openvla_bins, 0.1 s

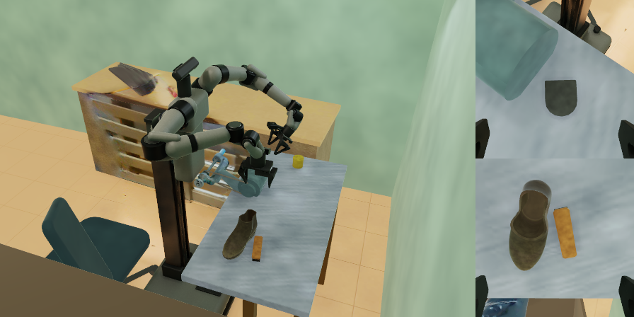R 76 92 1585, 2 82 58, 95 17 -28, 89. L 173 -53 2048, -61 74 29, -27 -54 80, 89. Camera 1250, 0 -83 -56

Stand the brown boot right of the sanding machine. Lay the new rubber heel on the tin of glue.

127 129 128 128 129 130 253 128 128 128 128 128 128 253
